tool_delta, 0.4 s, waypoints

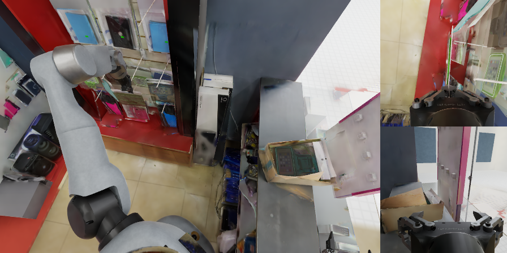R 489 675 -4, 45 23 86, 89 -1 -46, 102. L -328 825 713, 5 98 21, 2 -21 98, 2. Camera 858, 0 86 51, 100 0 0

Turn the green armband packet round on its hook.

L498515503502501511498
